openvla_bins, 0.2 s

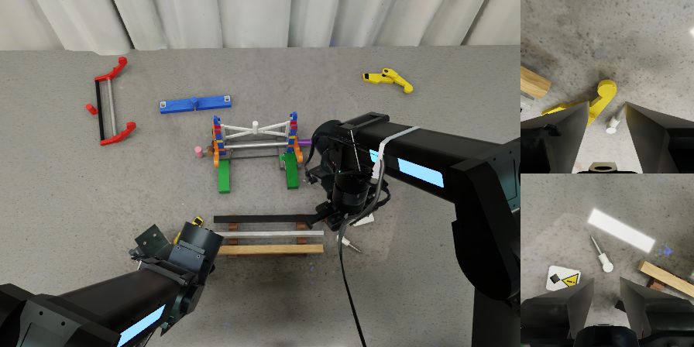R 164 102 713, 8 62 78, -89 40 -23, 29. L -149 186 690, -20 14 97, -75 61 -25, 34. Camera 761, 0 -38 -93

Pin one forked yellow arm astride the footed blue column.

129 133 130 129 124 112 89 129 128 128 128 128 129 104
